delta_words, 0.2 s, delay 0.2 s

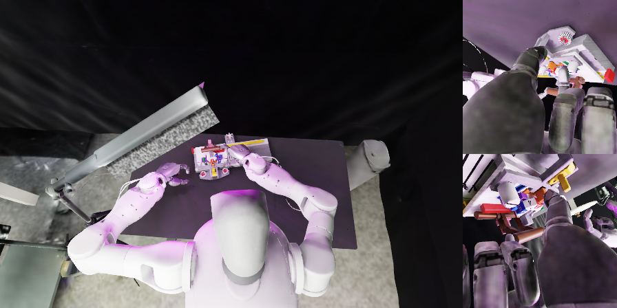R -42 1198 509, -53 84 12, 14 23 -96, 78, tips -55 -53 200, -54 -146 200, -26 -79 97, -5 -80 91, 14 -85 82. L -227 1179 398, 48 88 -1, -4 4 100, 32, tips -43 82 193, -43 123 194, -22 83 95, -3 85 90, 15 90 78. Camera 1301, -1 91 40, 100 1 0

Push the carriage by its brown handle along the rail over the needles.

R left 6 near 2 tipaway 0 open 2t500500500i500500500r500500500 L right 0 tipaway 0 open 1t500500500i500499500m500500500
